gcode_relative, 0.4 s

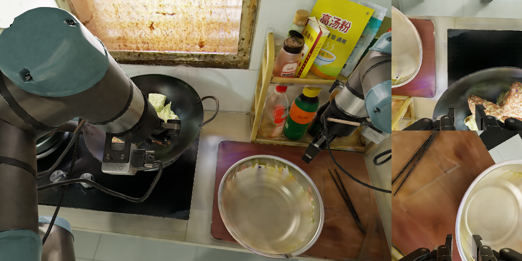R 432 -233 190, -17 20 -96, -74 62 26, 29. L 340 135 354, 33 -4 -94, -4 100 -6, 30. Camera 86 -6 762, 56 12 -82, 14 -99 -6

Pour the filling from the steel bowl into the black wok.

T1 G91 G1 X0.0 Y0.0 Z0.0 A0.0 B0.0 C0.0 S29.7
T2 G91 G1 X-1.8 Y18.5 Z14.9 A1.4 B-0.6 C0.4 S29.3
